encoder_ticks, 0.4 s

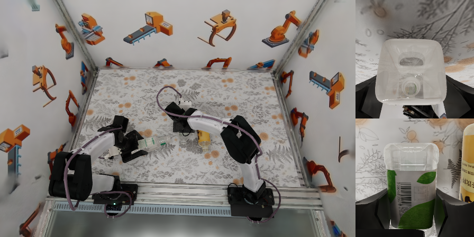R joints 49 119 84 -35 22 46, 322 -3 22, 49 -2 -87, -1 -100 2, 55. L joints -7 75 33 -39 14 -118, 215 203 26, 11 -29 -95, 93 38 -1, 78. Camera -135 6 942, 49 2 -87, 3 -100 -1
2610,3398,3001,1644,2301,2571,55,1973,2902,2421,1600,2211,700,78

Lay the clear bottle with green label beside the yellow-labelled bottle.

2610,3398,3001,1644,2301,2571,75,1973,2902,2421,1600,2211,700,69
